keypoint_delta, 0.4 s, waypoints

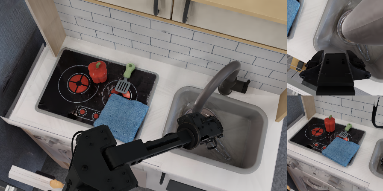R 110 817 220, -12 99 10, 98 10 16, 50. Camera 919, 0 92 38, 100 0 0

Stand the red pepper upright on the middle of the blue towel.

R365450584512506489520498499
